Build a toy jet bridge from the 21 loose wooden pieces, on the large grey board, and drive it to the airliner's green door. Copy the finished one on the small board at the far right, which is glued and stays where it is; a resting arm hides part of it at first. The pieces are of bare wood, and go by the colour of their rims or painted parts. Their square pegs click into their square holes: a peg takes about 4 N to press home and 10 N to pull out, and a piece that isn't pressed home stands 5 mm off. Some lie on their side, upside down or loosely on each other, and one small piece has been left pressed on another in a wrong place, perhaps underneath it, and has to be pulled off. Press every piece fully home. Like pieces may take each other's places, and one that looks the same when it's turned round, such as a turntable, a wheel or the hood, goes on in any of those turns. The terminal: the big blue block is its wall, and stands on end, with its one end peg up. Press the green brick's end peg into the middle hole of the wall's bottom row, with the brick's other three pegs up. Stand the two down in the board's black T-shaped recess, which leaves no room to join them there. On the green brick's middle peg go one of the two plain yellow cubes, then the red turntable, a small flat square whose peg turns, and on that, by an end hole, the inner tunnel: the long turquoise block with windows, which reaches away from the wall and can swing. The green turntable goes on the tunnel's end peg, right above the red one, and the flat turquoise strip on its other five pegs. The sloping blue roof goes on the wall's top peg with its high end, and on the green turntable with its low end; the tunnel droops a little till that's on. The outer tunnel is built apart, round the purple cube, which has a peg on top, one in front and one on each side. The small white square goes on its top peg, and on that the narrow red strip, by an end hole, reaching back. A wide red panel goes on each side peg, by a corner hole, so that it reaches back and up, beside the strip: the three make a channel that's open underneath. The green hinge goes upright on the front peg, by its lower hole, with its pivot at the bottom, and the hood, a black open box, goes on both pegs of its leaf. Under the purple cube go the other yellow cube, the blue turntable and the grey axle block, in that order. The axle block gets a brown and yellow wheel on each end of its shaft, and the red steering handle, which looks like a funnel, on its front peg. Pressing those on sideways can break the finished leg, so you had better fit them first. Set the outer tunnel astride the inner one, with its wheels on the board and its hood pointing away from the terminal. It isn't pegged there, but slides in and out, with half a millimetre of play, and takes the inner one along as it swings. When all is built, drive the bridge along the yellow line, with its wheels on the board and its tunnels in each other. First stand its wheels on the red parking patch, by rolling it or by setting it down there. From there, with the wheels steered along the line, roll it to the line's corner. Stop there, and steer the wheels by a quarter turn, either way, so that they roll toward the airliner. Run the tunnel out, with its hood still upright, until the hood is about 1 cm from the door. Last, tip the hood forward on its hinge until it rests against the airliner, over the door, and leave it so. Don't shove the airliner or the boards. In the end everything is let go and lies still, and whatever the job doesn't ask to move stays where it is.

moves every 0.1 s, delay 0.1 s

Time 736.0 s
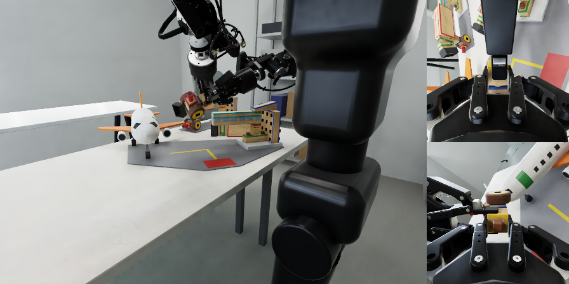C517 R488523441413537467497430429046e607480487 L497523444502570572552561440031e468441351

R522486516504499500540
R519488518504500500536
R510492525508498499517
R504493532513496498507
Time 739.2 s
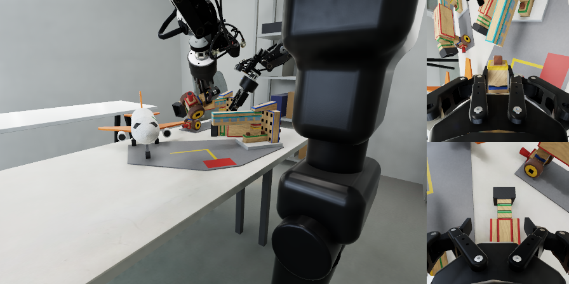C517 R514551518448585500501500400086e601462493 L497523444502569572552561440031e468441351

R504510505501501499500
R504509505501501498500
R503508505
R503508505502500499500
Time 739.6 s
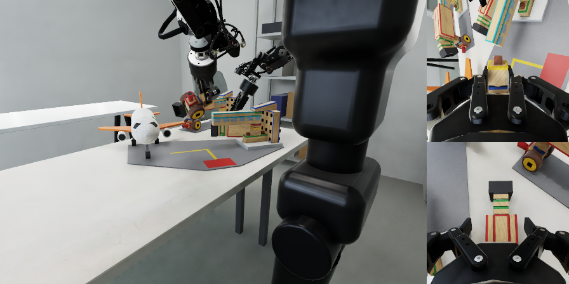C517 R515554520449586501500501400086e600464493 L497523444502569572552561440031e468441351

R503507505
R504507503
R503504502e496497500
R502502501e496496500
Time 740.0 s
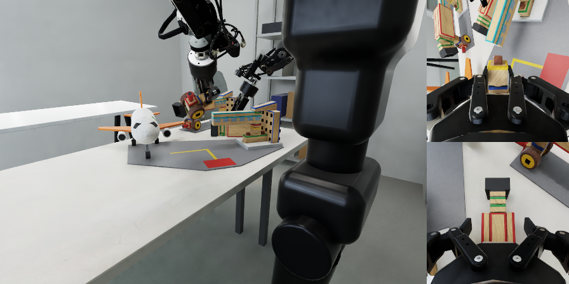C517 R516556520449586501500502400086e599464492 L497523444502569572552561440031e468441351

R501500503
R500500502
hold
hold
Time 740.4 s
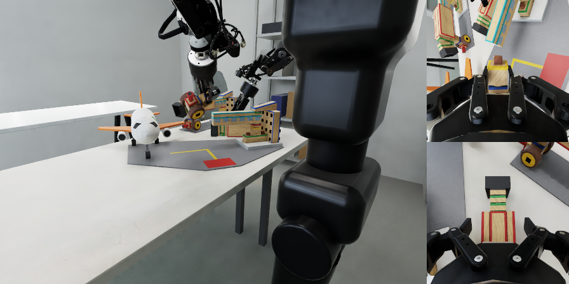C517 R516556521449586502500503400086e598464492 L497523444502569572552561440031e468441351

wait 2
R498509501500500499500
R496516501
R497516498
R498514498
R498512499
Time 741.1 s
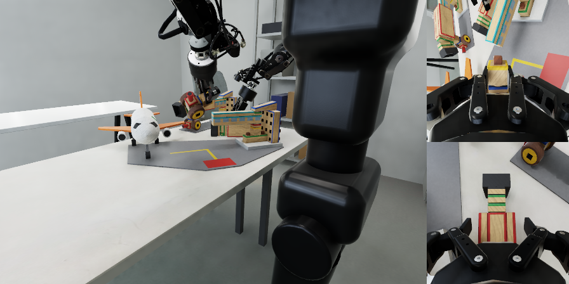C517 R514561521450586503500503400086e595467491 L497523444502569572552561440031e468441351

R498511499
R499509499
R500506499
R500506499
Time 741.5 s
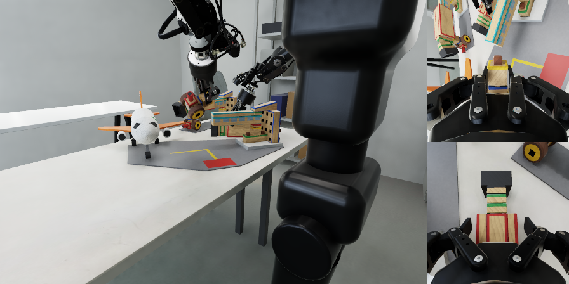C517 R514565521450587502500503400086e592470490 L497523444502569572552561440031e468441351

R499507500
R499508499
R500505499
R500502499500500499460
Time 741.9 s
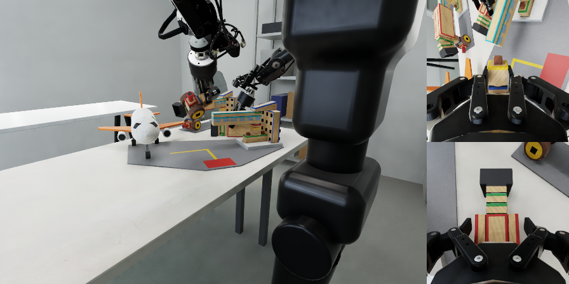C517 R513567521450587502500503400086e591471489 L497523444502569572552561440031e468441351

R501501500500500499460
R501501500500500500460
R501500500500500500460
R500500501500500500460
